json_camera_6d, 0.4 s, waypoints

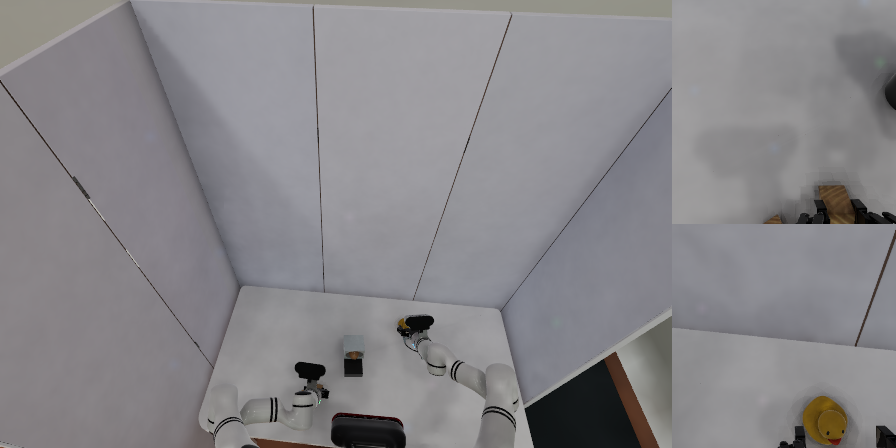R 292 415 1357, -4 -1 100, 100 -4 4, 61. L -65 605 1234, 8 31 95, 98 14 -13, 24. Camera 1353, 1 -67 -74
{"right": {"position": [0.292, 0.415, 1.357], "rotation": [-0.035, -0.999, -0.009, 0.998, -0.036, 0.042], "gripper": 0.061}, "left": {"position": [-0.065, 0.605, 1.234], "rotation": [0.172, -0.939, 0.299, 0.982, 0.140, -0.125], "gripper": 0.024}}

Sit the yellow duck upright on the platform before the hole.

{"right": {"position": [0.292, 0.416, 1.357], "rotation": [-0.036, -0.999, -0.010, 0.998, -0.036, 0.043], "gripper": 0.062}, "left": {"position": [-0.066, 0.581, 1.208], "rotation": [0.172, -0.941, 0.292, 0.983, 0.144, -0.117], "gripper": 0.000}}
